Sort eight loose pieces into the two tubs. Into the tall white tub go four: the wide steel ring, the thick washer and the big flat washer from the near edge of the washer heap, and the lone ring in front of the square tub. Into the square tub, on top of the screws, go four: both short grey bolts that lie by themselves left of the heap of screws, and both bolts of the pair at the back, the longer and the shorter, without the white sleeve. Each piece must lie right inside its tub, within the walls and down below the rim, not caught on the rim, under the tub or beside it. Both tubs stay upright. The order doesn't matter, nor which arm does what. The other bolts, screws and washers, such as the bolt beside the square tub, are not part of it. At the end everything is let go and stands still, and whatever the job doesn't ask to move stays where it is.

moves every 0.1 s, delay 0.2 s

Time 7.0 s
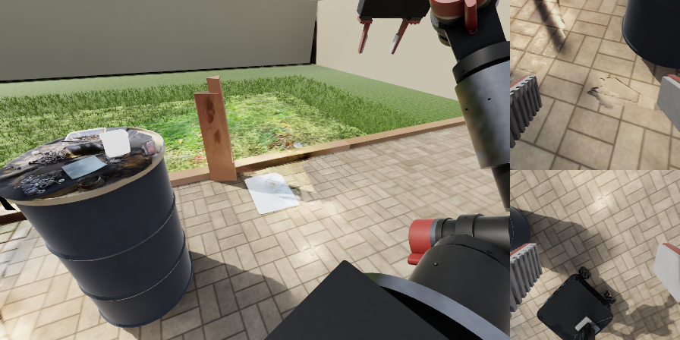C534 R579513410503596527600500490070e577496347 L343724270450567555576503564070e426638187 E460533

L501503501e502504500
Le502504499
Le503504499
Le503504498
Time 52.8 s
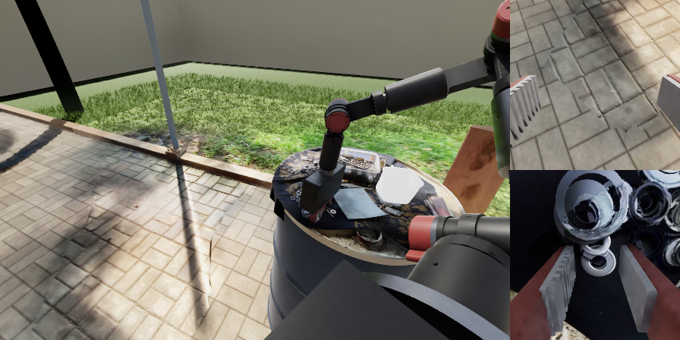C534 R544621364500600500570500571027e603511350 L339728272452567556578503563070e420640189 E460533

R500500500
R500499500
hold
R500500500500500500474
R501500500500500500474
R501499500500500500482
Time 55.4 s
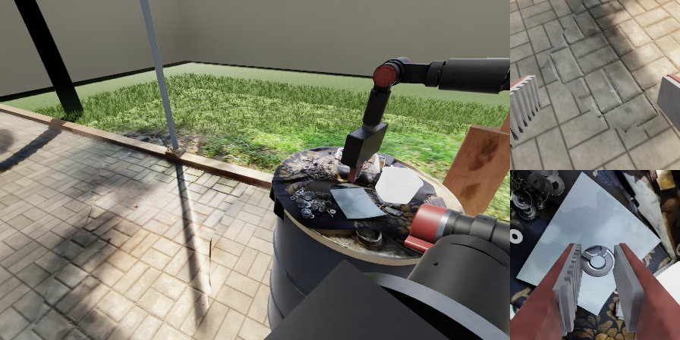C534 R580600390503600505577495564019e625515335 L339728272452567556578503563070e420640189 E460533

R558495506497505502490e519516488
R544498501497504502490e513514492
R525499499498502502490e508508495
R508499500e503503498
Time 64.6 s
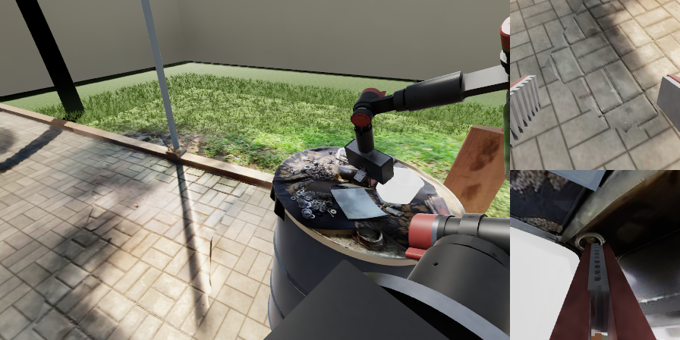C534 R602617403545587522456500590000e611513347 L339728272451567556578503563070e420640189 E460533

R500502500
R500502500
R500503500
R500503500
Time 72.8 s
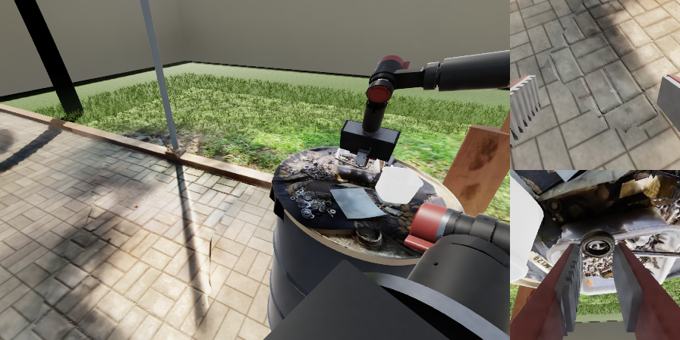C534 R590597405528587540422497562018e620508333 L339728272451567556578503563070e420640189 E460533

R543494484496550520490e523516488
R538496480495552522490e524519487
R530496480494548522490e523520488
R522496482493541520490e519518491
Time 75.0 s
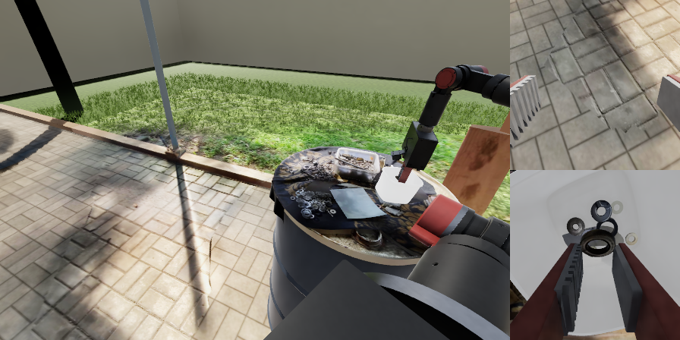C534 R616604391500600499543501590018e639527325 L339728272451567556578503563070e420640189 E460533

R500514500
R500514500
R500514500
R500512500
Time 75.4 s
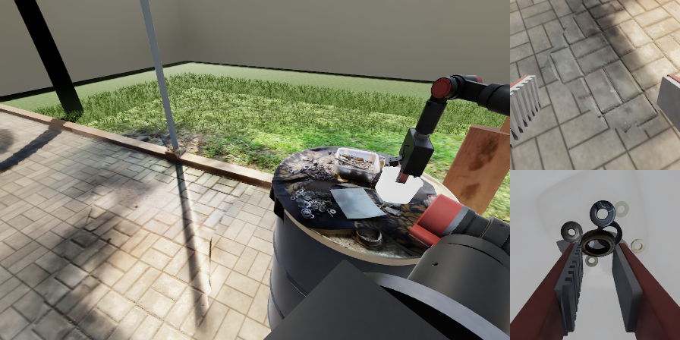C534 R616610391500600499543501590018e640529326 L339728272451567556578503563070e420640189 E460533

R500506500501499500514
R500501500501499500511
R500500500500500500506
hold
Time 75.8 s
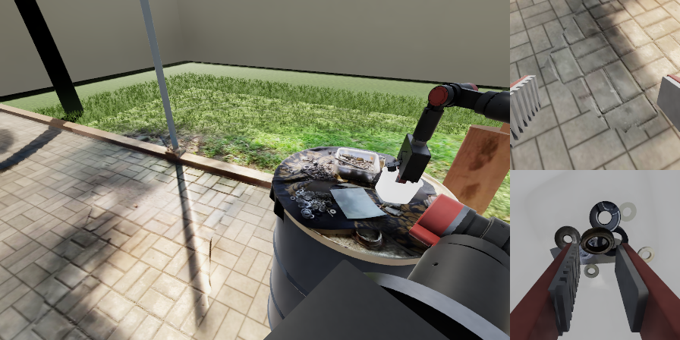C534 R616614391500600500543500590026e641531326 L339728272451567556578503563070e420640189 E460533

hold
hold
R500482500
R500463500
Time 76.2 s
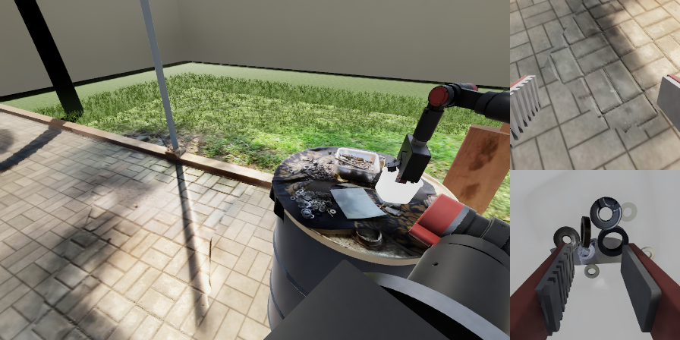C534 R616614390500600500543500590029e640531325 L339728272451567556578503563070e420640189 E460533

R494457503
R489457504
R493476502
R499495501
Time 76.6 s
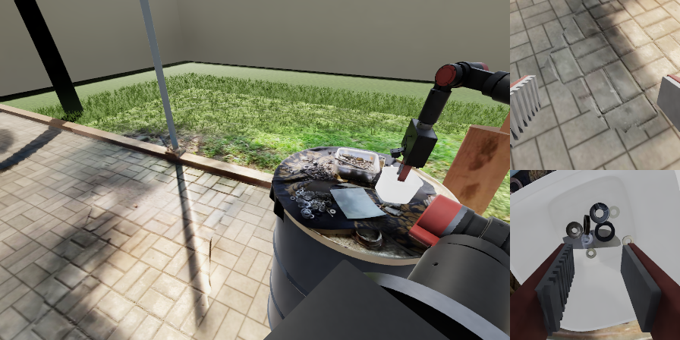C534 R615600392500600500543500590029e638525325 L339728272451567556578503563070e420640189 E460533

hold
hold
hold
B505498500
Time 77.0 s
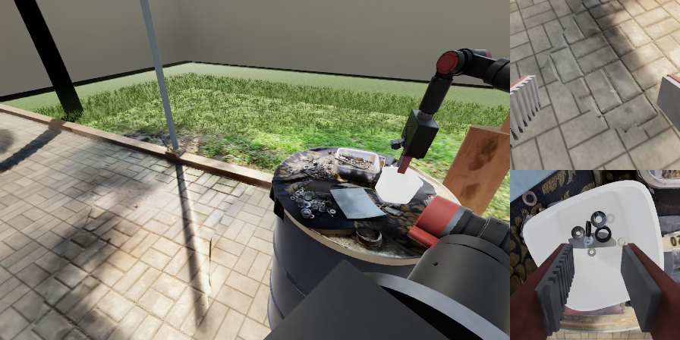C534 R613595392499600501543499590029e636522326 L339728272451567556578503563070e420640190 E460533

B509495500
B513493500
B515492500
B516491500
B516491500
B516491500
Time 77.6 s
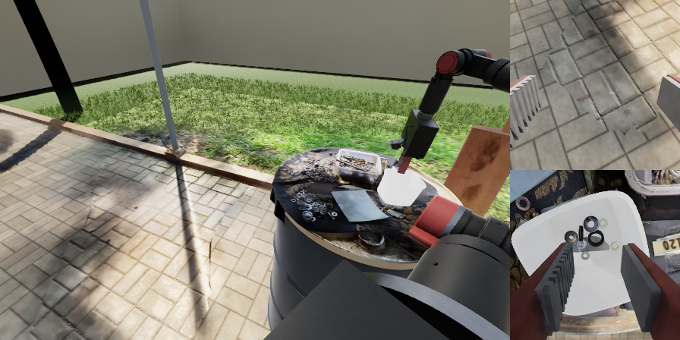C534 R614596394499600501541500591029e638522328 L342729270451567556577503564070e423640188 E460533

B516491500
B516491500
B516491500
B516491500
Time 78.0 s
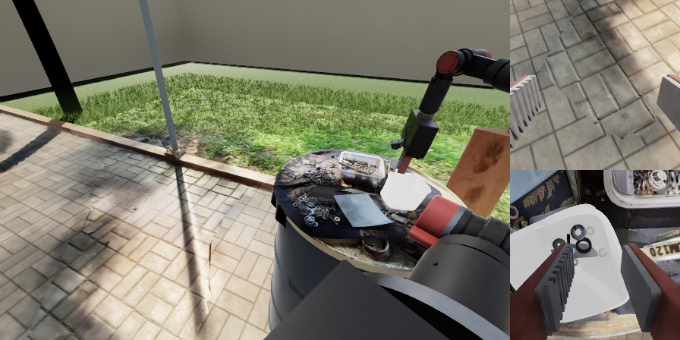C534 R613597397499600501542500591029e637524331 L340731274451567556577503564070e422642192 E460533

B516492500
B512494500
B508497500
hold
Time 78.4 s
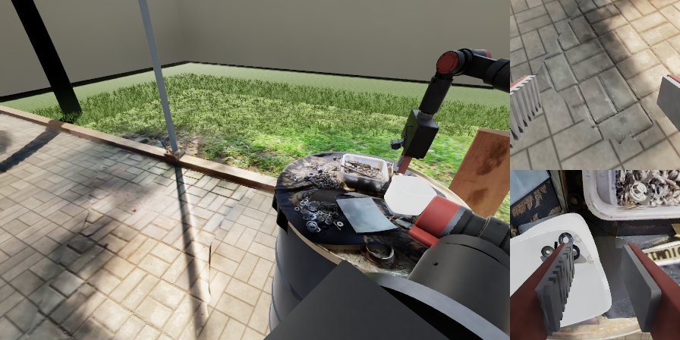C534 R615594393499600501543500591029e638520326 L341727273451567556578503563070e422638190 E460533

hold
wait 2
R499499501500501500500e499499501
R495497504501504500500e495495502
R490493508502507499500e490489505
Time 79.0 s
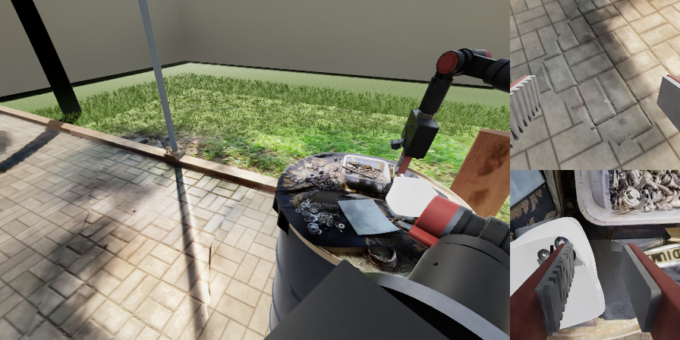C534 R612597392500600501542500591029e635523325 L339731268451567556577503564070e421642186 E460533

R485490512502510498500e484484508
R479490516503512498500e479480511
R471490518504513498500e474479514
R464492519503515498500e469479517
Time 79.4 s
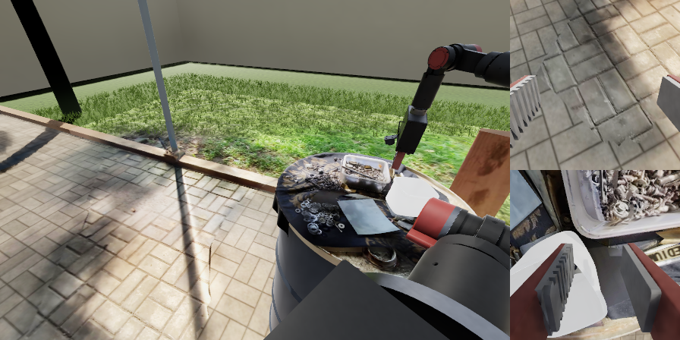C534 R607595395502600503553497585029e630519328 L339731268451567556577503564070e421642186 E460533

R457496520503515499500e464480521
R450501519503515500500e460483522
R444507517502515500500e457487524
R440514513500515501500e455492526
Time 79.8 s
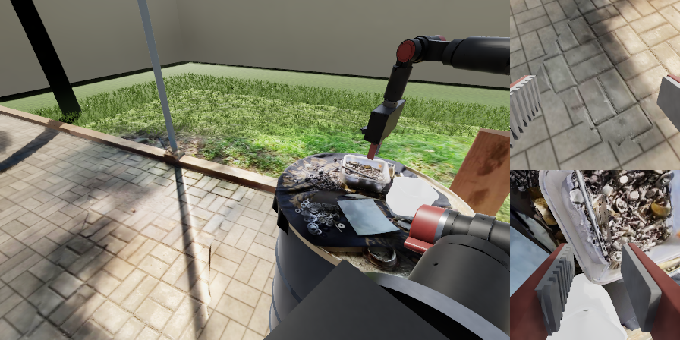C534 R590592404505600507572492569029e616510336 L339731268451567556577503564070e421642186 E460533

R438520508499514502500e454497526
R438525504499513502500e455502524
R440529499498512502500e458506523
R445530494496511502500e461509521
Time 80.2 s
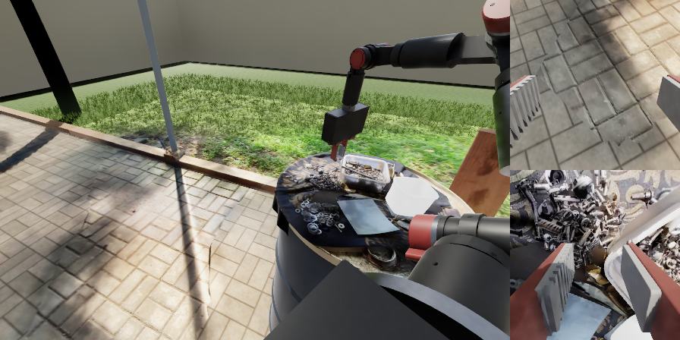C534 R564598410504600507586493550029e598507347 L339731268451567556577503564070e421642186 E460533

R452529492496510502500e466510517
R461525491497508502500e473510513
R472519492497506502500e481508509
R484512495498503501500e489505505
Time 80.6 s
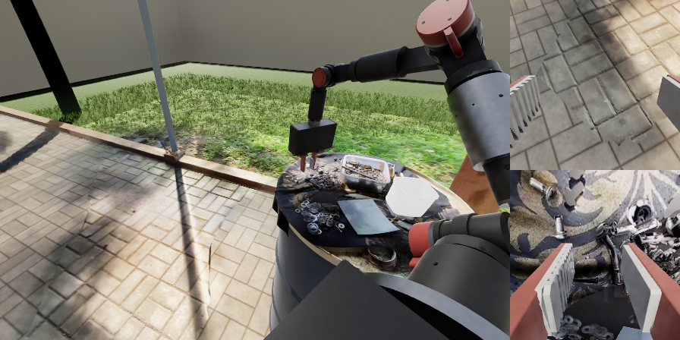C534 R542610408501600502594498535029e582511355 L339731268451567556577503564070e421642186 E460533

R495504498e496502502
hold
hold
hold
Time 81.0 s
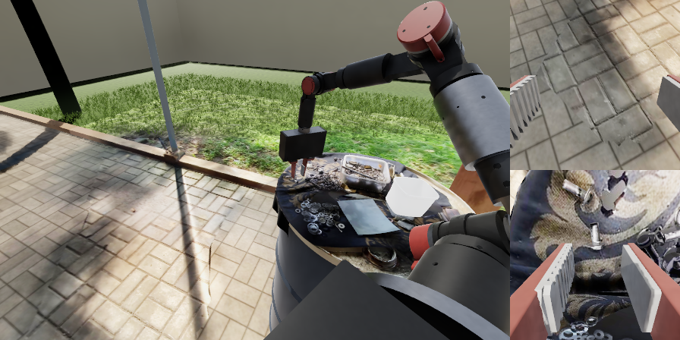C534 R536614406500600500595500531029e578513357 L339731268451567556577503564070e421642186 E460533

hold
R499505500500498500500
R500509499500496500500
R500510499500496500500
R499510499500496500500
R500510499
R501510500e504508505
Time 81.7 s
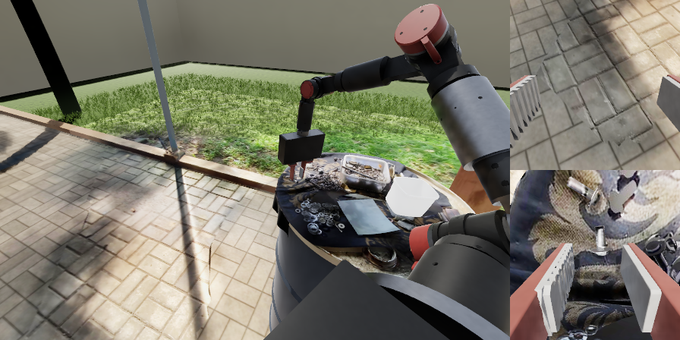C534 R535617406500600500593500536029e578514358 L339731268451567556577503564070e421642186 E460533

R500510500e504508505
R500510500
R500506500500500500471
R500502500500500500471
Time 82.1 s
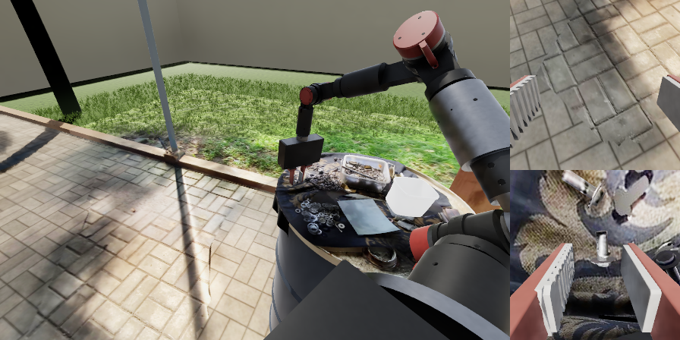C534 R535621406500600500593500537029e578516360 L339731268451567556577503564070e421642186 E460533

R500500500500500500481
R500500500500500500487
R500500500500500500487
R500500500500500500487
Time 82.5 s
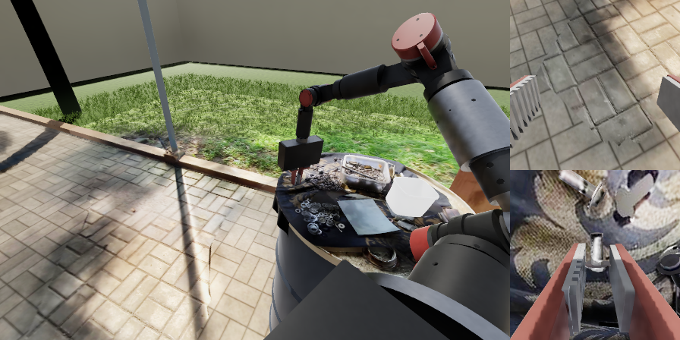C534 R535622406500600500593500537014e578516360 L339731268451567556577503564070e421642186 E460533

R500493500
R500486500
R505473501
R510462502
R505476501
R501494500
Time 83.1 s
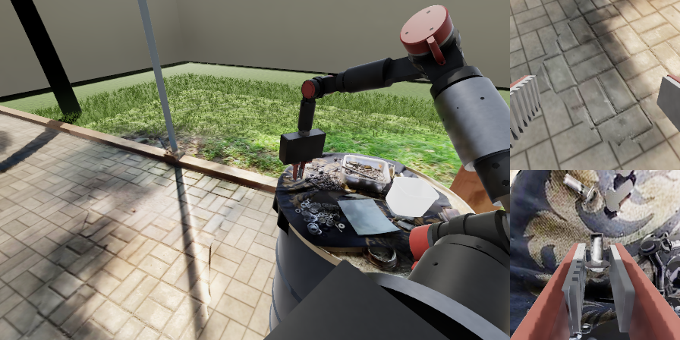C534 R536614406500600500593500538014e580514358 L339731268451567556577503564070e421642186 E460533

hold
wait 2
R515496507501506500490e508500499
R554488523502519499490e530502495
R594483532502533500490e553507491
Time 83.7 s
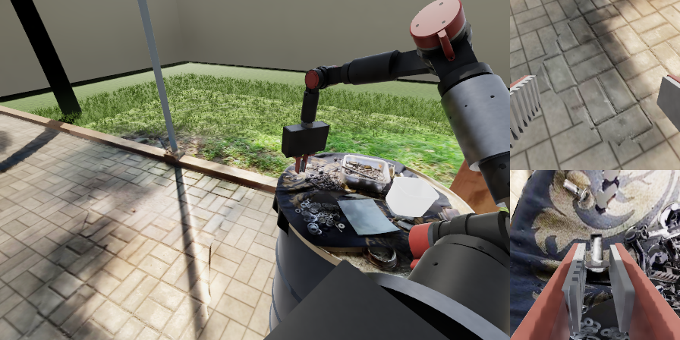C534 R538610407500600501593500536014e583513356 L339731268451567556577503564070e421642186 E460533

R613488523500539501490e563513486
R604497508498535501490e557517486
R567502499498523501490e537513489
R525502498499509501490e514505495
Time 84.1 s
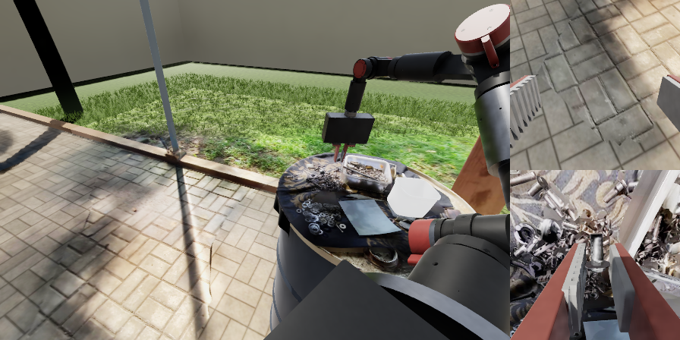C534 R583605420501600502599500488014e606515356 L342731274451567556577503563070e423642192 E460533

R504500500
hold
hold
hold
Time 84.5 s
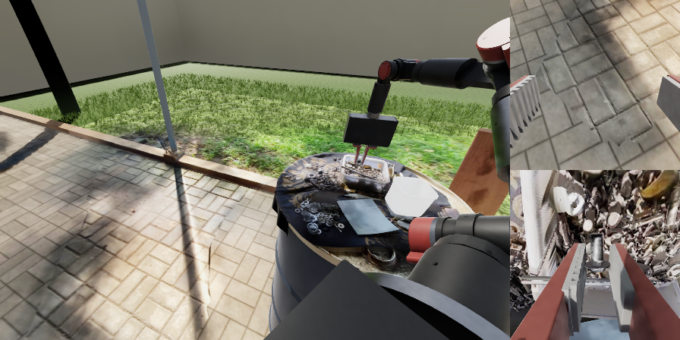C534 R591606415500600500597500474014e610519350 L339731268451567556577503564070e421642186 E460533

R500506500
R499512500
R500514501
R500514500
R500512500
R500510500
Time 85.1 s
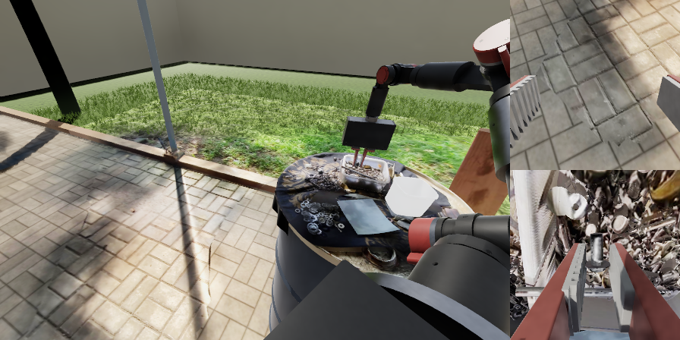C534 R590610416500600500597500474014e610520351 L339731268451567556577503564070e421642186 E460533

R500507500
R500503500501500500514
R500501500501500500512
R500500500500500500507
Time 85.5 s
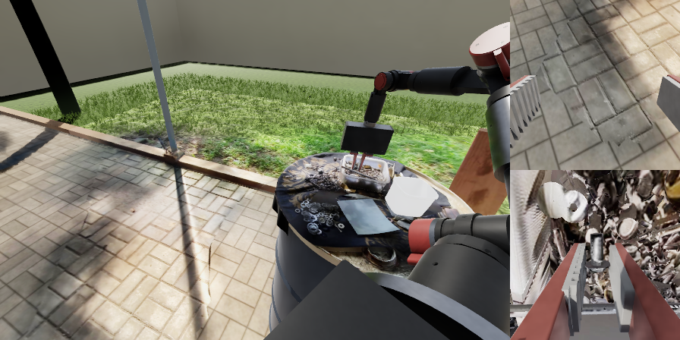C534 R590613416500600500597500475016e610521351 L339731268451567556577503564070e421642186 E460533

hold
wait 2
R500491500
R500483500
R494481500500500500507
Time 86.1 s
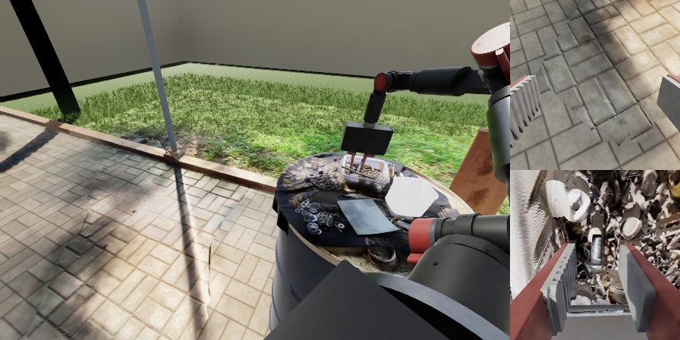C534 R590613416500600500597500474026e610520351 L339731268451567556577503564070e421642186 E460533

R488481500500500500507
R492489500
R498497500
hold
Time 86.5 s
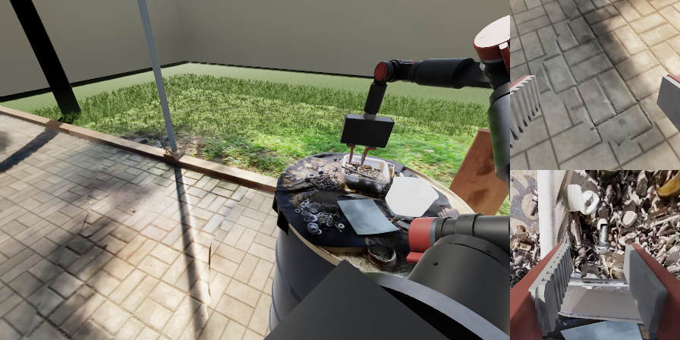C534 R588606416500600501597500475033e609518350 L339731268451567556577503564070e421642186 E460533

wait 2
R499500500500498500500e499500500
R494500502500494500500e496499502
R488500503501488499500e492499504
R482499504501482499500e489498505
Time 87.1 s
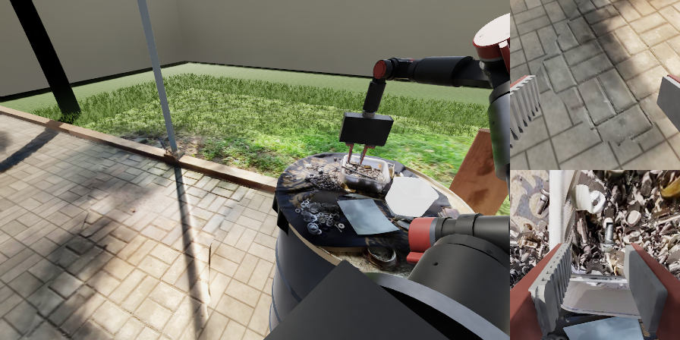C534 R587605416500600501597500477033e608517350 L339731268451567556577503564070e421642186 E460533

R476499505501478499500e485499507
R472500505501474499500e483499508
R467501504500471499500e480500509
R464503503500469498500e478501510
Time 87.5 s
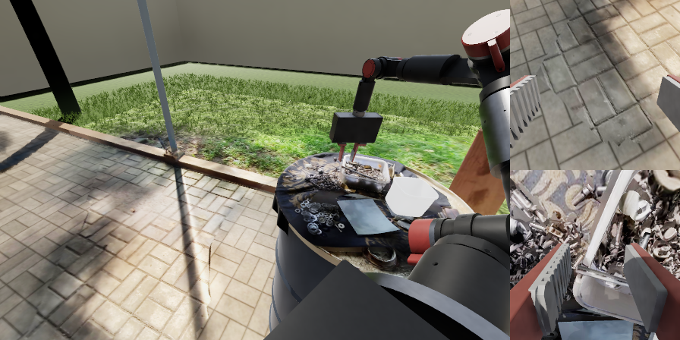C534 R578605418501600502600499506033e603517353 L339731268451567556577503564070e421642186 E460533

R461505501500467498500e477501510
R459506500500466499500e476502509
R459508498499466499500e476503509
R459509496499466499500e476504509
